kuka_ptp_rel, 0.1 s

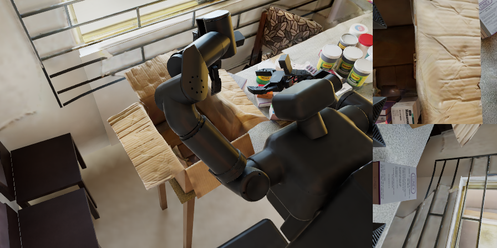R joints 5 -23 -10 -135 -15 57 34, 490 -200 108, 75 50 -43, 55 -84 -2, 100. L joints 35 156 63 -105 68 60 -62, 414 81 292, 0 -4 -100, -100 4 0, 92. Camera -267 562 1209, 51 -29 -81, -49 -87 1

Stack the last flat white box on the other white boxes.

R: PTP_REL {A1 -1.30, A2 -1.39, A3 -0.86, A4 -1.12, A5 -0.81, A6 4.09, A7 0.82}
R: GRIP(99.5)
L: GRIP(92.3)
